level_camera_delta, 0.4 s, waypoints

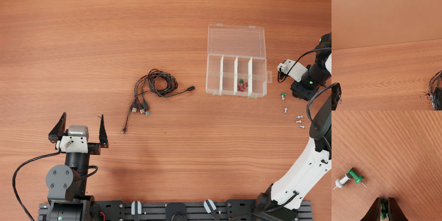R 422 867 327, -1 100 -4, 65 4 76, 9. L -224 708 199, 2 9 100, 99 13 -3, 93. Camera 881, -1 96 30, 100 1 0

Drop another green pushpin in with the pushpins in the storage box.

R508460522502499500491 L500500500
